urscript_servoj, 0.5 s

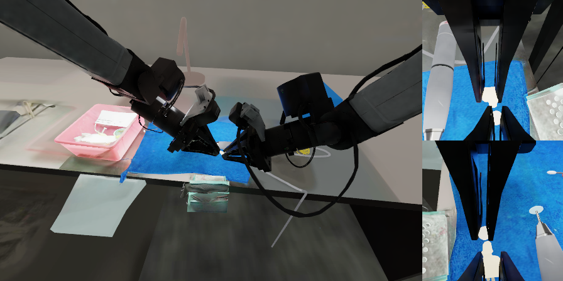R joints 24 100 35 20 -41 -33, 286 -58 42, 21 81 -54, 97 -26 0, 14. L joints -31 119 71 -20 54 63, 291 -24 52, -22 -80 -55, -97 26 1, 8. Camera 0 -3 339, 75 -3 -67, -3 -100 2
servoj([0.4244, 1.7535, 0.6044, 0.3574, -0.7091, -0.5836]) # right
rq_move(218) # right
servoj([-0.5420, 2.0755, 1.2335, -0.3442, 0.9341, 1.0916]) # left
rq_move(233) # left

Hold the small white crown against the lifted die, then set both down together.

servoj([0.4253, 1.8065, 0.5883, 0.4059, -0.7095, -0.5823]) # right
rq_move(233) # right
servoj([-0.5392, 2.1340, 1.2001, -0.2584, 0.9326, 1.0880]) # left
rq_move(247) # left
